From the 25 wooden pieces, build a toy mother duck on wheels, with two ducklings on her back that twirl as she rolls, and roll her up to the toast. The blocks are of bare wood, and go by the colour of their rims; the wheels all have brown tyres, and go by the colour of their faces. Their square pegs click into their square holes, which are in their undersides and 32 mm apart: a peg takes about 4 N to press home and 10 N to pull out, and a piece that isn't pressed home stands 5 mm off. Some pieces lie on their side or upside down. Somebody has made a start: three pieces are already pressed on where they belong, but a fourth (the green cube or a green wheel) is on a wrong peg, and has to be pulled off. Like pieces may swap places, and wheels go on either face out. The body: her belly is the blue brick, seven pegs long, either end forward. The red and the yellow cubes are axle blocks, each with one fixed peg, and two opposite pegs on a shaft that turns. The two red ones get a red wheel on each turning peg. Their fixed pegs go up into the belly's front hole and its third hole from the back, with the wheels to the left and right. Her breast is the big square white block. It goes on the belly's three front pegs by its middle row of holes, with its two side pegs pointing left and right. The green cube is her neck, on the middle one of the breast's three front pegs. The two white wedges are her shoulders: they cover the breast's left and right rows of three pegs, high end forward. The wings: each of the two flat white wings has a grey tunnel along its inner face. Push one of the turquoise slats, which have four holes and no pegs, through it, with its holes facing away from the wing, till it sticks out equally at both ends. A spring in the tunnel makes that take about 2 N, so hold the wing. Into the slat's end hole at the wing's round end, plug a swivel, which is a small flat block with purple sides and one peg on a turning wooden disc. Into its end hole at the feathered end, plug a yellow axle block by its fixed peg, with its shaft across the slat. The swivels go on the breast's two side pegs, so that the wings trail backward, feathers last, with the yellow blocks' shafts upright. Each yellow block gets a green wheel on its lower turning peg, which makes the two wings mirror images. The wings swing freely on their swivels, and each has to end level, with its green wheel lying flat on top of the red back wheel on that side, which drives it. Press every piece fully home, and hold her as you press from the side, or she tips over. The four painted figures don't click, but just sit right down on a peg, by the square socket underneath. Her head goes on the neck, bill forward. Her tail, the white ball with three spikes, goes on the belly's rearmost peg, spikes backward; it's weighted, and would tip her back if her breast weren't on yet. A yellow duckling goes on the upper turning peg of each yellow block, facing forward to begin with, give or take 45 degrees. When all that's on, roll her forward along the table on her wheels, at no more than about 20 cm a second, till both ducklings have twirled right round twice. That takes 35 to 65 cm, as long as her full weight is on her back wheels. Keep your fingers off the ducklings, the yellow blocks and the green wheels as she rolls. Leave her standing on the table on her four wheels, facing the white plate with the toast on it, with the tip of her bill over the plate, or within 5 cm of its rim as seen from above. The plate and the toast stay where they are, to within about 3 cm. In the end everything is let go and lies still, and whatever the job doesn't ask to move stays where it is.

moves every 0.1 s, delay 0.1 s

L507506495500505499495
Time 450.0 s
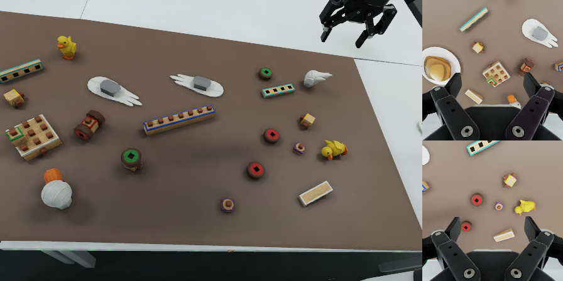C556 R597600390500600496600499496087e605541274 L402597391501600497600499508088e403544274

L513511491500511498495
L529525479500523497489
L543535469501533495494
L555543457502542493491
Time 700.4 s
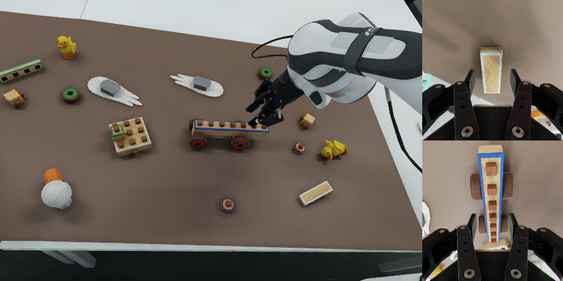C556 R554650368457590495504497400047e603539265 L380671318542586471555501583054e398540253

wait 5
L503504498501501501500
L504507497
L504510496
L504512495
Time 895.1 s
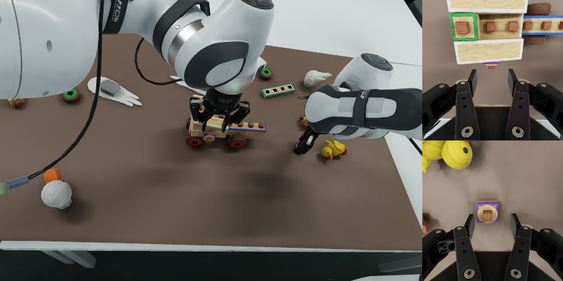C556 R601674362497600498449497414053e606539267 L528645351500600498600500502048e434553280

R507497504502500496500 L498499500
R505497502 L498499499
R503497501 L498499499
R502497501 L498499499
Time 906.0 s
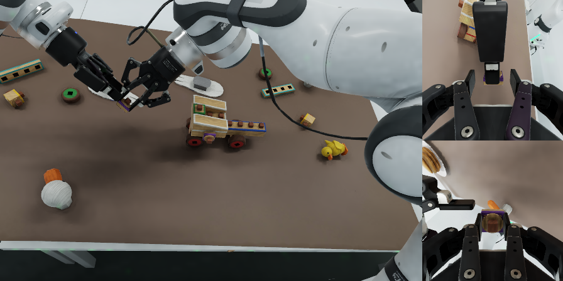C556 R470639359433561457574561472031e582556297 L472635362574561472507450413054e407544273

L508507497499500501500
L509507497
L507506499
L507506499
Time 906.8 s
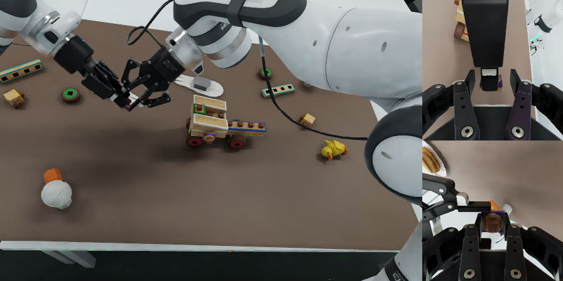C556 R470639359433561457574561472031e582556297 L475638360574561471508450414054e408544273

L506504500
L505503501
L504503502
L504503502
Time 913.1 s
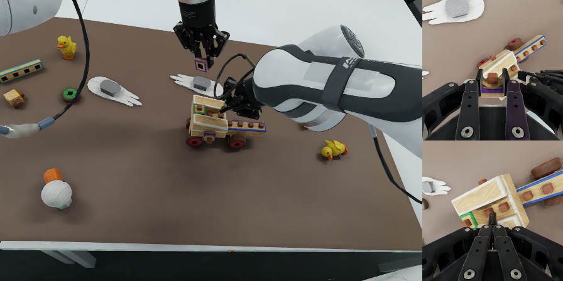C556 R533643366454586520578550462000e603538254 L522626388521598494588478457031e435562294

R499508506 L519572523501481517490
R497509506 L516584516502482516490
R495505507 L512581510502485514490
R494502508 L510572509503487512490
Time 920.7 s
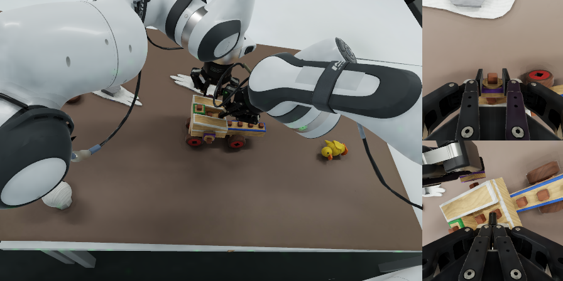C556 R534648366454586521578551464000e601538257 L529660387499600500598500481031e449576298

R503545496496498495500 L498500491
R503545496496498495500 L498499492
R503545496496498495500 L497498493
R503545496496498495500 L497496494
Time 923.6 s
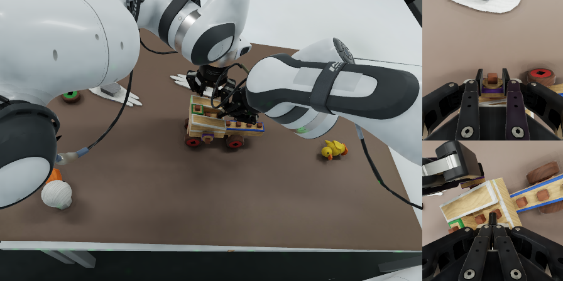C556 R533648366454586521579551465000e601538257 L526659385500600501599500488031e447571296

R507545497495499495500 L495502498498489500490
R507545497495499495500 L495501497498488500490
R507545497495499495500 L495501497499488500490
R507545497495499495500 L496502498499491500490
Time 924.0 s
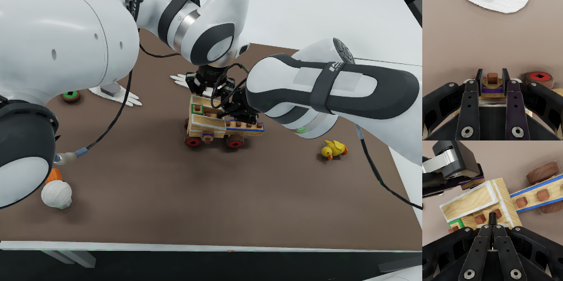C556 R533648366454586521579551465000e601538257 L525659385500600501600500498031e447571296

R507545497495499495500 L496502498499494500490
R507545497495499495500 L497502499498496500490
R507545497495499495500 L497502499498497500490
R507545497495499495500 L497502499
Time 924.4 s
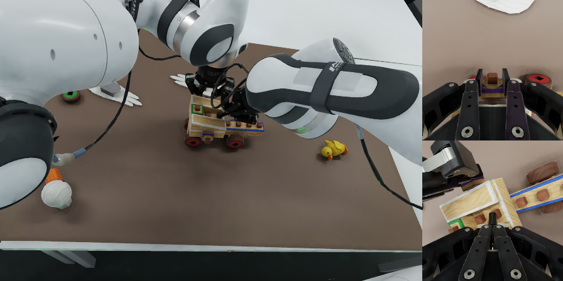C556 R533648366454586521579551465000e601538257 L525659385500600501600500501031e447570295

R507545497495499495500 L497502499
R507545497495499495500 L497502499
R507545497495499495500 L497502499
R507545497495499495500 L497502499
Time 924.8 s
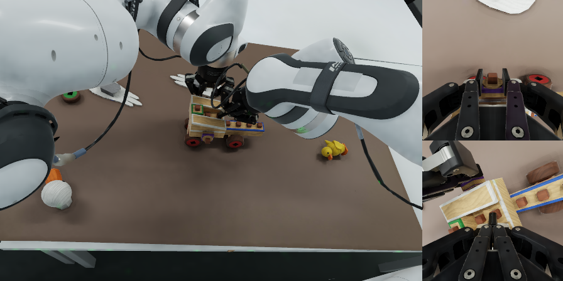C556 R533648366454586521579551465000e601538257 L525659385500600501600500502031e447570295

R507545497495499495500 L499501496
R507545497495499495500 L500500493
R508545501496499495500 L501501489497499501490
R508544504496500495500 L501501485497499501490
R508544506497500495500 L501501483496499501490
R508544506497500495500 L501501481496500501490
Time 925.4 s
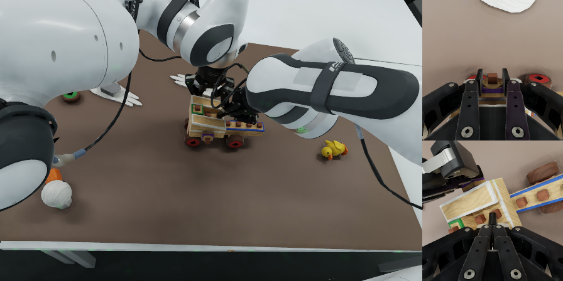C556 R533648366454586521579551465000e601538257 L525659384500600500600500503031e447570295

R508544505497500495500 L501502481496500501490
R508544505497500495500 L502502478495501501490
R508544505497500495500 L502502477495501501490
R508544506497500495500 L502502478495504501490
R508544506497500495500 L502502478495507501490
R509544506497500495500 L502502478495504501490
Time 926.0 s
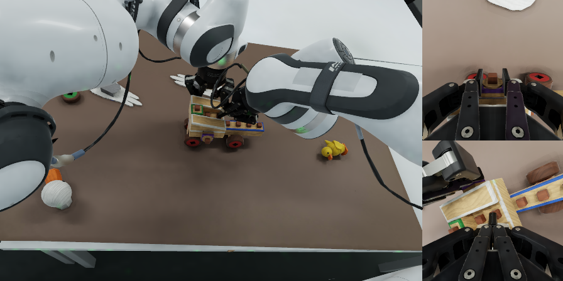C556 R532648366454586521579551465000e601538257 L525659383500600500600500504031e447569294

R509544506497500495500 L503502478495500500490
R509544506497500495500 L503502478495496500490
R509544506497500495500 L504502478495493500490
R509544506497500495500 L504502478495498500490
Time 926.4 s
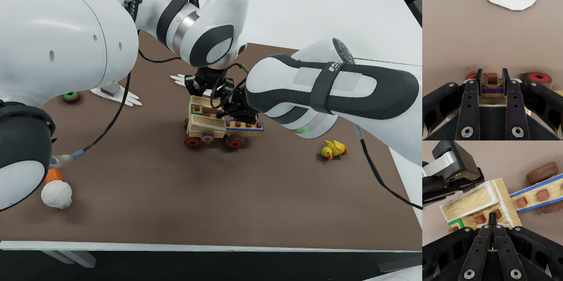C556 R532648366454586521579551465000e601538257 L524659383500600500600500506031e447569294

R509544506496500495500 L504502479495503500490
R509544506497500495500 L505502479495504500490
R509544506497500495500 L506502480495504500490
R509544506497500495500 L506502480495504500490
R509544506497500495500 L506502480495504500490
R509544506497500495500 L506502480495504500490
R509544506497500495500 L506502480495504500490
R509544506497500495500 L506502480495504500490
R509544506497500495500 L506502480495504500490
R509544506497500495500 L506502480495504500490
R509544506497500495500 L506502480495504500490
R509544506497500495500 L506502480495504500490
R509544506497500495500 L506502480495504500490
R509544506497500495500 L506502480495504500490
R508538505497500496500 L505502482496503500490
R507533505497500496500 L504501485496503500490
R506528504498500497500 L504501487497502500490
R505522503 L503501490498502500490
R505522503 L503501490498502500490
R504518503499500498500 L503501492
R503515502 L502501493
R503512502 L502500495499501500490
R503512502 L502500495
R502509502500500499500 L502500496
R502506501 L502500498
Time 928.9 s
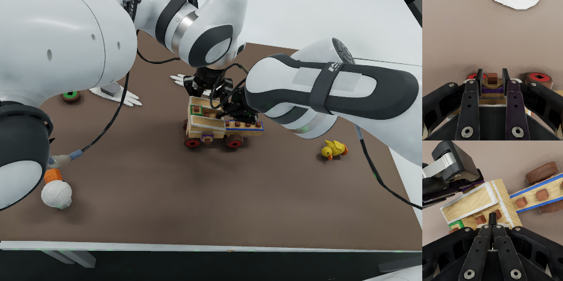C556 R532648366454586521579551465000e601538257 L524659383499600500600501507031e446569294

R501503501 L502500499
R500501501 L503500500500500499490
L504500500500501499517
L505500500500501499517
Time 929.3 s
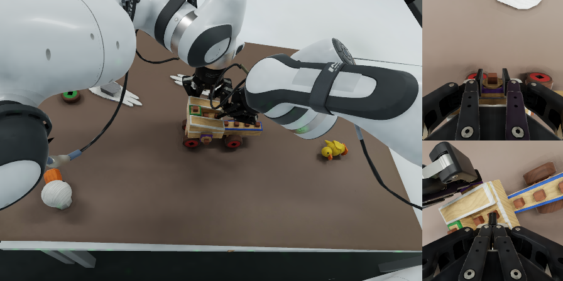C556 R532648366454586521579551465000e601538257 L523659383499600499600501507031e446568294

L506500501500501499517
L506499501500501499512
L507498502
L507498502
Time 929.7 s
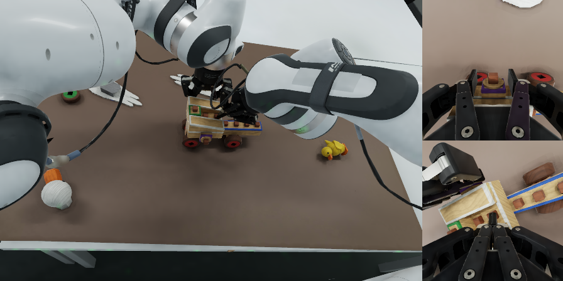C556 R532648366454586521579551465000e601538257 L523660382498600499600502507048e446568294

L506498503
L506498503
L505498504
L504500503
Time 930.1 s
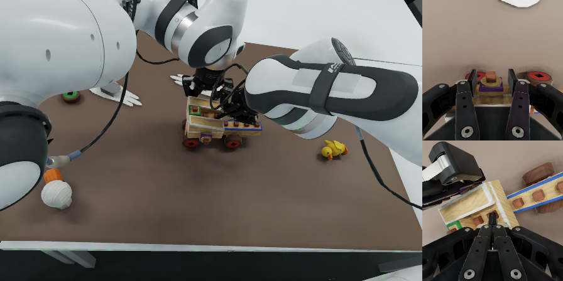C556 R532648366454587520579550465000e601538257 L523659382499600500600501507048e446568293

L503501502
L502503501
L502503501
L501503502
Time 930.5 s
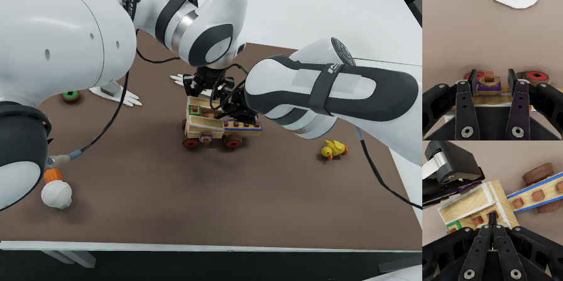C556 R532648366454587520579550465000e601538257 L524659382500600500600500506048e446568294

L501502502
L501501502
L500500501
hold
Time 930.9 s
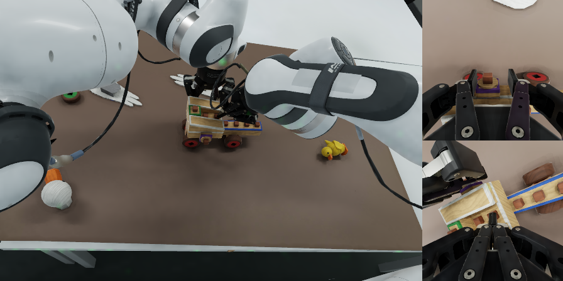C556 R532648366454587521579550465000e601538257 L525660383500600500600500506048e447569294

hold
hold
hold
hold
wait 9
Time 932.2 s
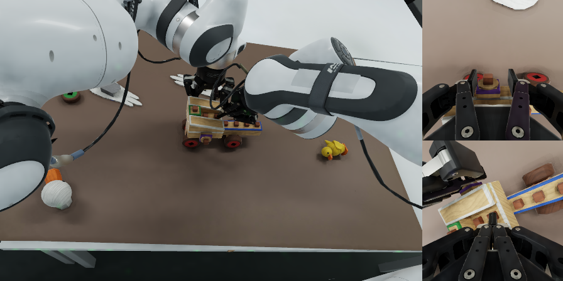C556 R532649366455587521579550465000e601538258 L524660383500600499600501506048e447569294

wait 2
R500497500 L500495499
R500494500 L500491499
R500485500 L499479499
R501477499 L498468500
R501474497 L485460500500498499508
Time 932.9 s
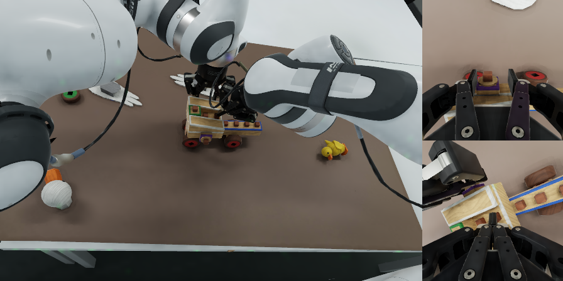C556 R532647368455587522579550465000e601538258 L524655383499600499600501506048e445568294

R503473494 L473458501499497498508
R505479492 L449464502497495496515
R507484490 L430471501495493495507
R508489490 L414480499494492495509
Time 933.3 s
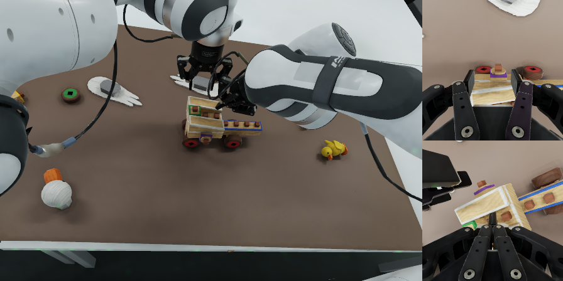C556 R530642369455586522579550465000e601538257 L515643385503600497599497510062e439562292

R509492490 L406485496493490494500
R509493490 L405490493491488493500
R509493490 L406493491490486492500
R508493491 L407498492488484491500
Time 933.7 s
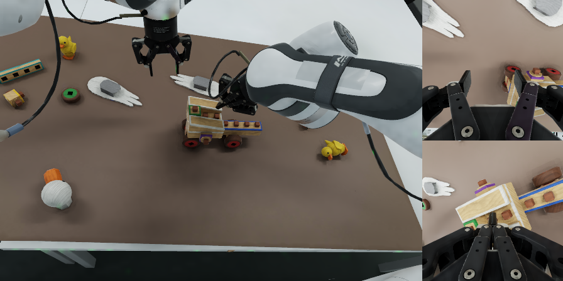C556 R531641368454586521579550465000e602538255 L487638387511599489597491522065e426554288

R506495493 L408501493486483490500
R504498494 L410504494485482490500
R502501496 L411504496484482491500
R500502498 L413504497483482492500
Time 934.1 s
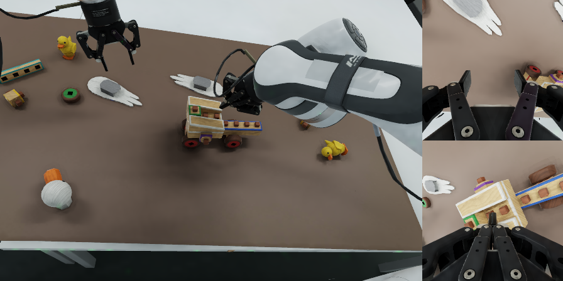C556 R532639366454586521579550465000e603538253 L459637387525594477591486540065e416551287

R499502500 L414504499483482492500
R498501501 L415506502482483492500
R499501502 L415508506482483493500
R499501503 L419520510483485495500
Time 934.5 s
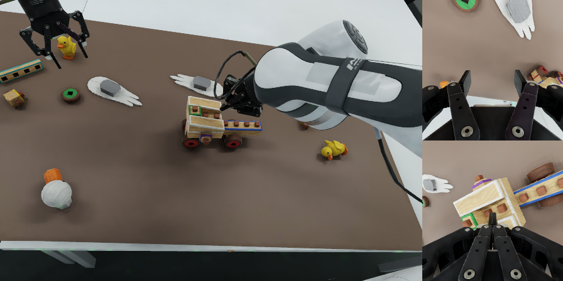C556 R532640365454587520579550465000e603538252 L432636384539585466580486558065e408552291

R499501503 L423531513484487496500
R499500503 L429547513486490497500
R499500503 L432558513487491498500
R499500503 L433564512488492499500
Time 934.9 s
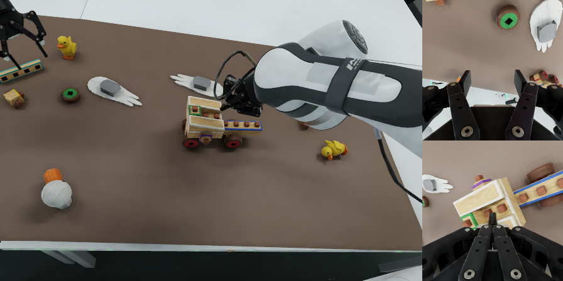C556 R533640366454587520579550465000e603538252 L408645385549577459572490569065e400560301

R499500502 L433565511488493499500
R499500502 L439558510489494500500
R499500502 L445551510490495500500
R499500502 L462538508493496501500
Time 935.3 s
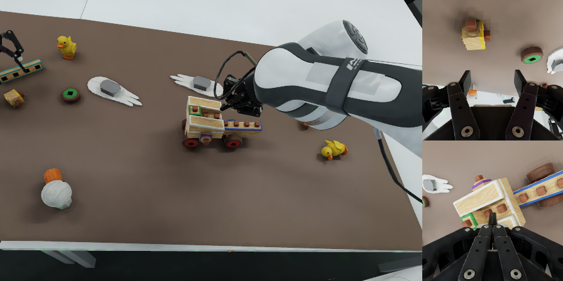C556 R533640366455587520579550465000e603538252 L390662386554571455567496574065e393572312

R499500502 L477527507495498502500
R499501502 L493519502497499503500
R499501502 L502515498498500503500
R499501502 L505513496499500503500
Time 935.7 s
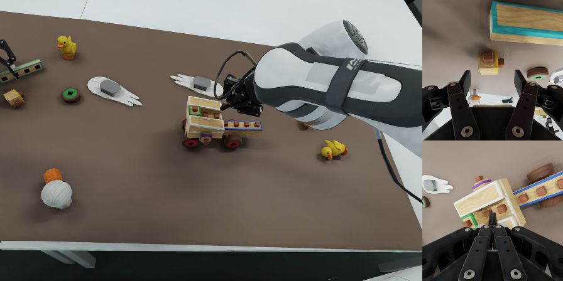C556 R533640366455587521579550465000e603538252 L385668387556569453566497575065e389579316

R499501501 L505514495499499503500
R499501501 L503514495499499503500
R499501501 L500513496500499504500
R499501501 L499511497500498504500
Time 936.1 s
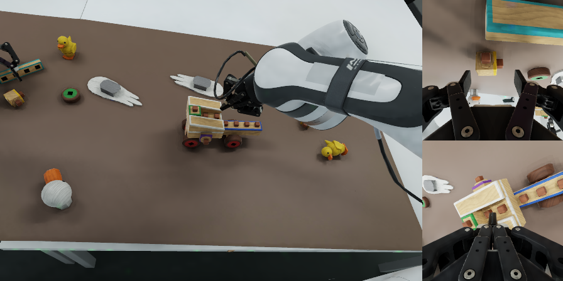C556 R533640366455587521579550465000e603538252 L387670386556568452567498574065e390579317

R499501501 L498509498500498504500
R499501501 L498508498500498504500
L498508498500498504500
L498506497500499503500
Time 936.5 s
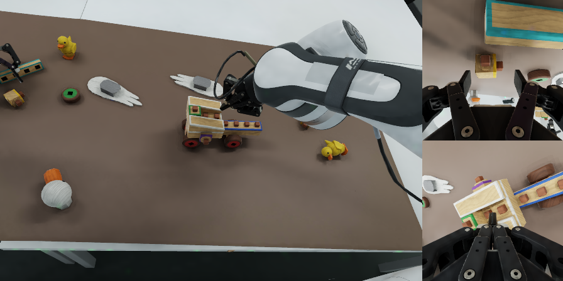C556 R532640366455587521579550465000e603538253 L387671386555569453566498575065e390579317

L498503497
L498500497
L499498498
L499499499
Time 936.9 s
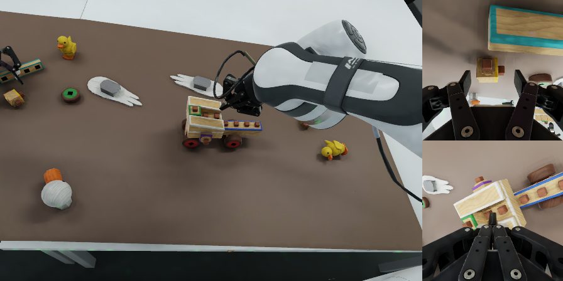C556 R532640366455587521579550465000e603538253 L387672386554570453566499575065e391578316

hold
hold
hold
hold
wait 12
